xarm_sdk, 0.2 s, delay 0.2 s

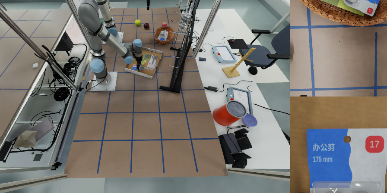R 362 -184 11, -1 -1 -100, 16 99 -1, 88. L 469 371 354, 0 0 -100, 0 -100 0, 87. Camera 433 -1113 997, -1 48 -87, 100 -1 -1
right.set_servo_cartesian([362.0, -183.9, 11.2, -179.4, -0.6, 170.5])
right.set_gripper_position(850)
left.set_servo_cartesian([468.8, 370.7, 353.7, 179.7, 0.0, 0.0])
left.set_gripper_position(847)

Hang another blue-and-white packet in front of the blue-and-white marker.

right.set_servo_cartesian([361.3, -184.4, 5.3, -179.4, -0.6, 170.5])
left.set_servo_cartesian([468.7, 370.9, 353.7, 179.7, 0.1, 0.0])
